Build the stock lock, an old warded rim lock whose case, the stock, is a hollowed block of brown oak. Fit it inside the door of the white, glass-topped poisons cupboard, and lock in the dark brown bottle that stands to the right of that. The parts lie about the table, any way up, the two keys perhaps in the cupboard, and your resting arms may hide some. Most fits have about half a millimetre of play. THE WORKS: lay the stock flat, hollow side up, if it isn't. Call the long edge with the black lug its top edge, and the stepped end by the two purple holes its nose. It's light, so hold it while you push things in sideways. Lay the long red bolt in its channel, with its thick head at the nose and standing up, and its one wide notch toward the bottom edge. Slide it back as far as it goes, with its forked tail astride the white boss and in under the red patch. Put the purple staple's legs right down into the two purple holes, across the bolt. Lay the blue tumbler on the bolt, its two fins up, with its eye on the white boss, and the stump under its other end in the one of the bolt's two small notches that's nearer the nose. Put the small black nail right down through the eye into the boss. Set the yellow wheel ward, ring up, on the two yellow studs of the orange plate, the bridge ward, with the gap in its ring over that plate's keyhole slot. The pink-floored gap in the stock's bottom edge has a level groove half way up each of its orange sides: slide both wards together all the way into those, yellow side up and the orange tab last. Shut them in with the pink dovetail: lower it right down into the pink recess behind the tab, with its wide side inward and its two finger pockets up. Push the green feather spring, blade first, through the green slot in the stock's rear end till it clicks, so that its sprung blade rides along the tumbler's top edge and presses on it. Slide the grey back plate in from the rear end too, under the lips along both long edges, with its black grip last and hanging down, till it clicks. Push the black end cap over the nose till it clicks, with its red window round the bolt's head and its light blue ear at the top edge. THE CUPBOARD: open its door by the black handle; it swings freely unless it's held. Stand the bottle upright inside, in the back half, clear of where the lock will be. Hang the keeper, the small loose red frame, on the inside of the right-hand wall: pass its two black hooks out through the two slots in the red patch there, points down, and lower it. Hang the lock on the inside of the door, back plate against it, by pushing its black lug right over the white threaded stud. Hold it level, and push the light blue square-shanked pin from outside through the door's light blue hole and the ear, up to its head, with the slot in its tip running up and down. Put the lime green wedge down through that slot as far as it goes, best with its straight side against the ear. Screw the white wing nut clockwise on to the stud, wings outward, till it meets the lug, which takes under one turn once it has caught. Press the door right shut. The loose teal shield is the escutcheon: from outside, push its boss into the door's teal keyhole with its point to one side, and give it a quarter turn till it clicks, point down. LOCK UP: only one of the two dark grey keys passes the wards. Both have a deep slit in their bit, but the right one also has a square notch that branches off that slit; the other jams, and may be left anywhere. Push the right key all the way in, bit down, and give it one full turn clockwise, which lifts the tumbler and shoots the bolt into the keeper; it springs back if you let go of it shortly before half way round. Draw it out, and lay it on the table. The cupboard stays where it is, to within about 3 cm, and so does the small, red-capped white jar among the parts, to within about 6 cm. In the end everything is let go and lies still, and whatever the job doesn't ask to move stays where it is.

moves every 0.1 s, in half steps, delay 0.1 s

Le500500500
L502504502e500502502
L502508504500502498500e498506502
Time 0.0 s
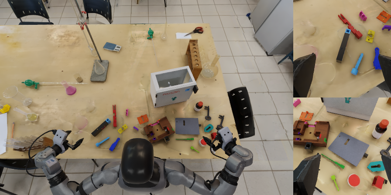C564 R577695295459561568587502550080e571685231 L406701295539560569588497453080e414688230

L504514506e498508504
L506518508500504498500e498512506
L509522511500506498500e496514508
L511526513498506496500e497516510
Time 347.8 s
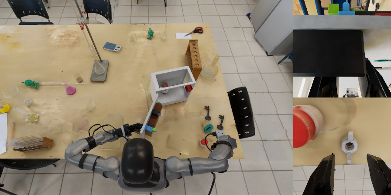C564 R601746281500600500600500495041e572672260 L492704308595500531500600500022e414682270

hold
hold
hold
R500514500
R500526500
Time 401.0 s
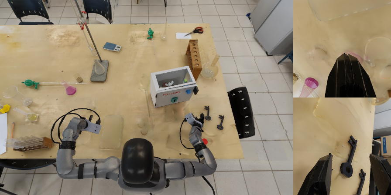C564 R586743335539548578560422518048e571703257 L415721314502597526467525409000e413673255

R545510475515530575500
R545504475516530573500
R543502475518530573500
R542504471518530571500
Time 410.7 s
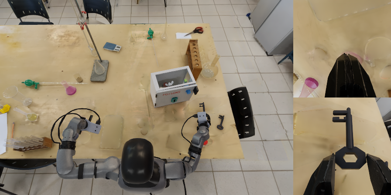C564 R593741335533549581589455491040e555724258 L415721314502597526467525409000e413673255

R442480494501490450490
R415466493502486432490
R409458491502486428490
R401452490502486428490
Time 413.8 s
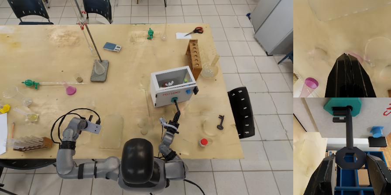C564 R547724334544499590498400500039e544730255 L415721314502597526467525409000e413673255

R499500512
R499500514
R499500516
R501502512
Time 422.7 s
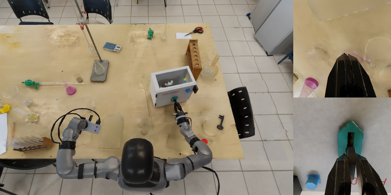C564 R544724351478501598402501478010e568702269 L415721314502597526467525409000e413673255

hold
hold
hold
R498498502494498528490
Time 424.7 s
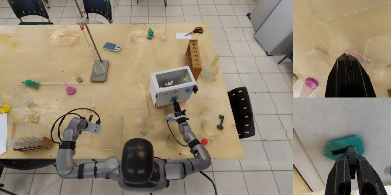C564 R543724351477500597531405507010e568708264 L415721314502597526467525409000e413673255

R504492504481500587490
R504494502481500587490
R502492502483500587490
R502492502481500587490
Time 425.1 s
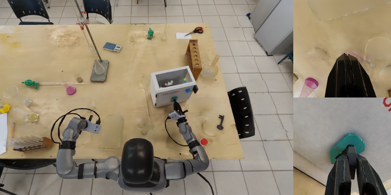C564 R543724351477500597573434517010e566711262 L415721314502597526467525409000e413673255

R502492502481500587490
R502492502481500587490e477530489
R500494502481500587490e477530489
R502494502481500587490
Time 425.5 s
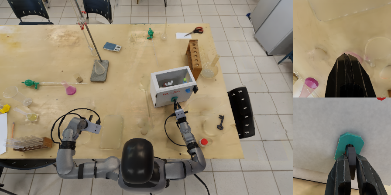C564 R543724351477501597595480522010e563715260 L415721314502597526467525409000e413673255

R502494502483500585490
R500494502483500587490
R500494502481500587490
R498494500481500587490
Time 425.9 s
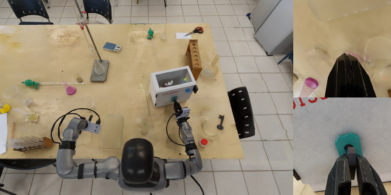C564 R544724351477500597592532522010e560719259 L415721314502597526467525409000e413673255

R498494500481500587490
R500494502489500557490
R498494500496500528490
R498494500500502508490
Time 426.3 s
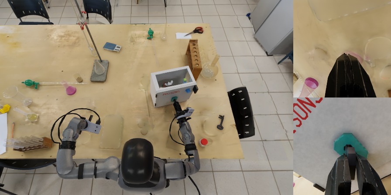C564 R544724351477500597571568516010e558721259 L415721314502597526467525409000e413673255

R498494500
R498494500
R498494500
R498492500
R498494500
R498494500502502502540
R498492500502502502540
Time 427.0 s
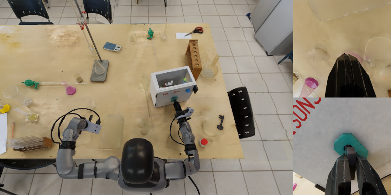C564 R544724351478501597570569516014e558721259 L415721314502597526467525409000e413673255

R494492500502500502535
R494494500502498502515
R496498500
hold
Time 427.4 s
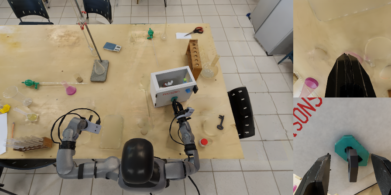C564 R544723351478500598570570516052e558721259 L415721314502597526467525409000e413673255

R496502498509500457500
R496504498519502413500
R494506498527500378500
R496502500528500372500
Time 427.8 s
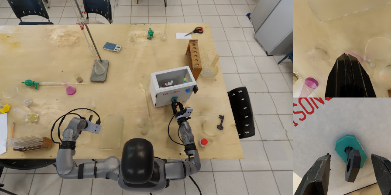C564 R544723351478499598587546519053e559720259 L415721314502597526467525409000e413673255

R498504500528502370500
R500506500528502370500
R500504498528502370500
R502504498528502370500e514480505
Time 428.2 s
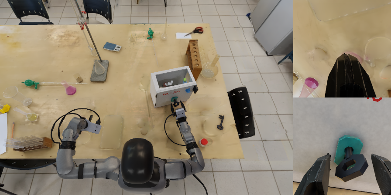C564 R543723351478499598593469521053e563716261 L415721314502597526467525409000e413673255

R500506498528502372500e512482505
R502502500530502372500
R502504500530502370500
R502504500530502370500
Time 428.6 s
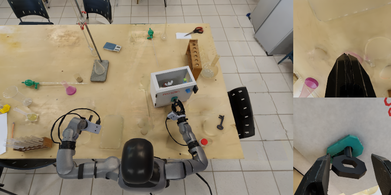C564 R543723351478499597545411510053e565712262 L415721314502597526467525409000e413673255

R504502500530502370500
R506498500532502370500
R506500500532504370500
R508500500532504370500
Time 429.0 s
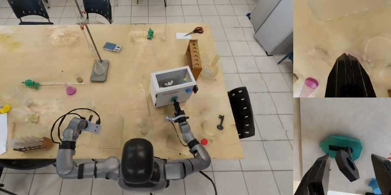C564 R543723351476500597471404493053e567708264 L415721314502597526467525409000e413673255

R508498500523502412500
R510500499511502455500
R512500501503504486500
R514496503504504492500
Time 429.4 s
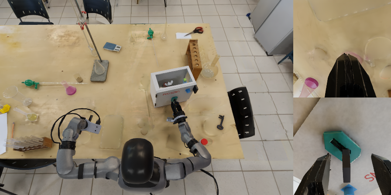C564 R542724351476501597433427484053e568706266 L415721314502597526467525409000e413673255

R512494503504504494500
R512496503504502494500
R508496502
R506498502
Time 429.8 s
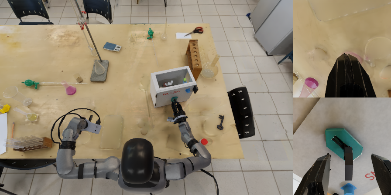C564 R543724351477500597431429484053e568706266 L415721314502597526467525409000e413673255

hold
hold
hold
hold
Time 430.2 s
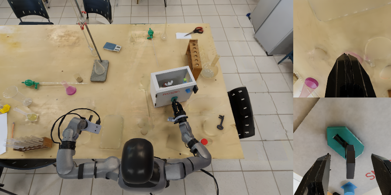C564 R544724351477500597431430484053e568706266 L415721314502597526467525409000e413673255

R500500500500500500460
R500500500500500500460
R500500500500500500460
R500500500500500500479
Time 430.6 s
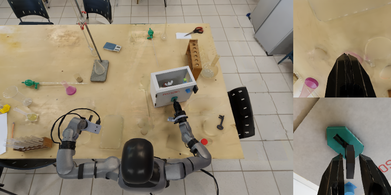C564 R544724351477500597431430483015e568706266 L415721314502597526467525409000e413673255

R500500500500500500490
R500500500500500500490
R500500500500500500490
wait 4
R500498500492500531490
R500498498486500559490
R498498498481500581490
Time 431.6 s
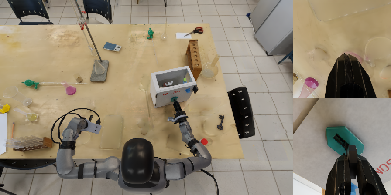C564 R544724351477500597436425485010e568706266 L415721314502597526467525409000e413673255

R498498500481500587490
R498498500481500589490
R498498500481500589490
R500496500481500589490
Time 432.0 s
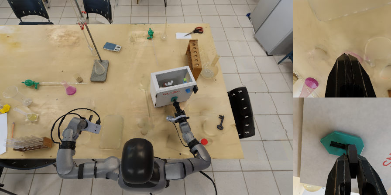C564 R544724351477500597480402495010e567708264 L415721314502597526467525409000e413673255

R500496500481498589490
R500496500481498589490
R500496500481500589490
R500496500481500589490
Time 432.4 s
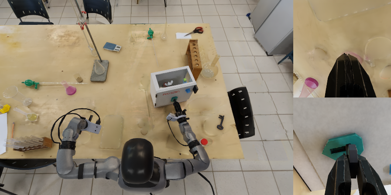C564 R544724351477500597530405507010e566710263 L415721314502597526467525409000e413673255

R500498500479500589490
R500496500481498587490
R500498500481498587490
R500498498481498587490e477530489
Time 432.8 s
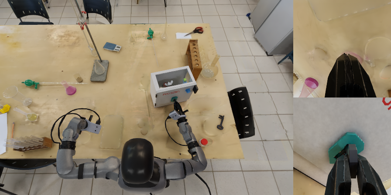C564 R544724351478500598572433516010e564714261 L415721314502597526467525409000e413673255

R500496498481500589490e475530489
R500496498479498587490
R498498498479498587490
R496498498488498559490
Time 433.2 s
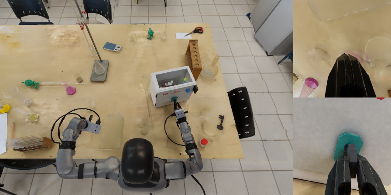C564 R544724351478500597595479522010e561718260 L415721314502597526467525409000e413673255

R498496498496500530490
R498496498499500510490
R496498498500500506490
R496498498
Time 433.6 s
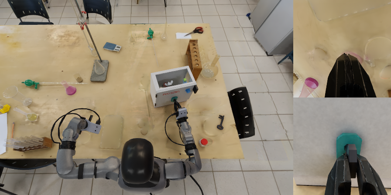C564 R544724351478500597597497522010e560719259 L415721314502597526467525409000e413673255

R498498498
R498498498
R498498498
R498498500
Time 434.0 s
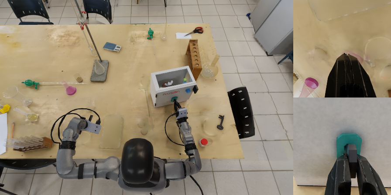C564 R544724351478500598598499522010e559719259 L415721314502597526467525409000e413673255

R496498500
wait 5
R500498496
R500498492
R501498488
R501498490
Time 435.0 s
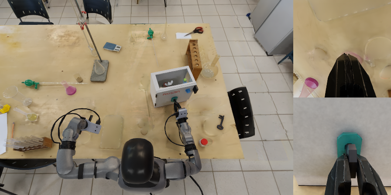C564 R544724350478500598598499522010e559720259 L415721314502597526467525409000e413673255

R503498490
R503498490
R503498488
R503498490
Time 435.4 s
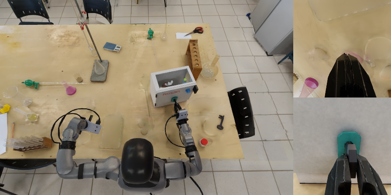C564 R544724349479500598598499521010e560719257 L415721314502597526467525409000e413673255

R503498490
R503498488
R503498486
R503500490
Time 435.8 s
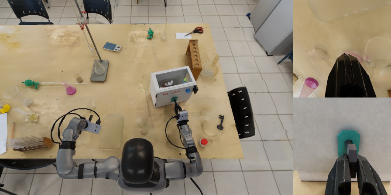C564 R544724347478500598598499522010e561719255 L415721314502597526467525409000e413673255

R503500490
R503500490
R503500486
R503500490
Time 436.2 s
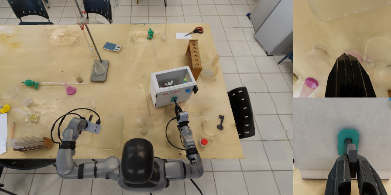C564 R545724345479499598598499521010e561719253 L415721314502597526467525409000e413673255

R503500488
R503500488
R503500486
R503500490
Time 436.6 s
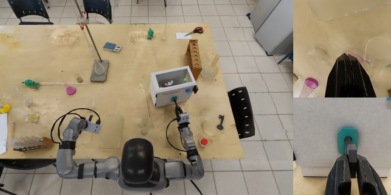C564 R545724343479499598598499521010e561719251 L415721314502597526467525409000e413673255

R503500490
R503500488
R503500486
R503500490
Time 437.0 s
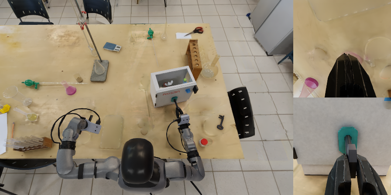C564 R546723341479499598598499521010e562718250 L415721314502597526467525409000e413673255

R503504490
R505504488
R505504486
R503502488
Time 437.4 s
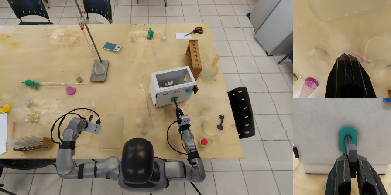C564 R546723340478499598598499522010e562718248 L415721314502597526467525409000e413673255

R503504488
R503504488
R505504488
R505504488
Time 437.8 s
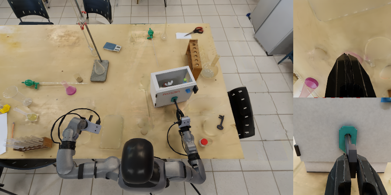C564 R546723338478499598598499522010e562717246 L415721314502597526467525409000e413673255

R505504488
R503504488
R503504486
R503506488
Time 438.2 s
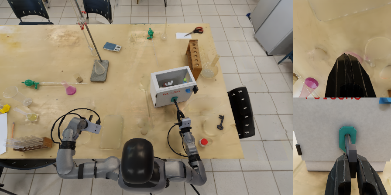C564 R547723336478498598598499522010e562717245 L415721314502597526467525409000e413673255

R505506488
R505508488
R505508486
R503508488
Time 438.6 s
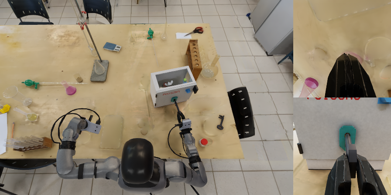C564 R547723334478498598598499522010e563716243 L415721314502597526467525409000e413673255

R504506492
R502508494
R502508496
R502508496
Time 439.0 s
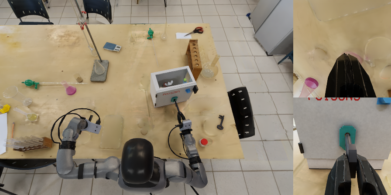C564 R547722333478498598598499522010e563716242 L415721314502597526467525409000e413673255

R504510496
R504510496
R502508498
R502506500
R502506500
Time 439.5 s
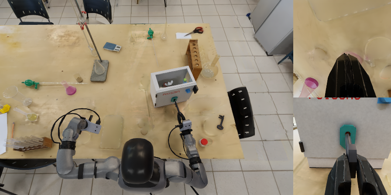C564 R547723333478499598598499522010e563716242 L415721314502597526467525409000e413673255

R502504500
hold
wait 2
R504524498489494479490
R506546494479488457490
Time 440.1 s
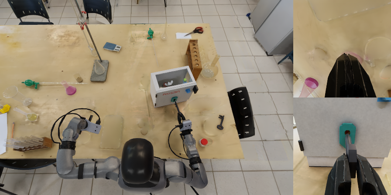C564 R548724333478500597597498522010e563715242 L415721314502597526467525409000e413673255

R506564494474484441490
R504568494474482439490
R504570496477484445490
R504566496481484451490
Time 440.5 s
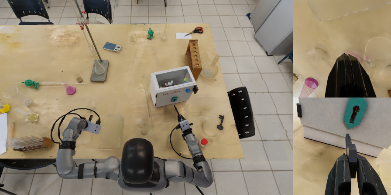C564 R549733332472522593590472534010e567710244 L415721314502597526467525409000e413673255

R502560496486492469490
R502550498493496484490
R500530500
R500512502
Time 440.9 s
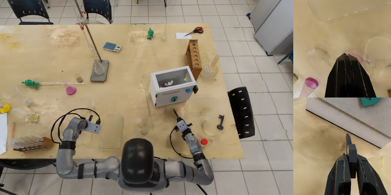C564 R550743331472534590582460541010e568710246 L415721314502597526467525409000e413673255

hold
hold
hold
hold
hold
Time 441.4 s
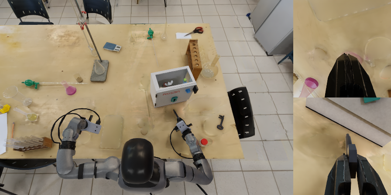C564 R550744331472534590582460541010e568710246 L415721314502597526467525409000e413673255

hold
R498504500502500500514
R498508500502500502508
R498512500502500502505
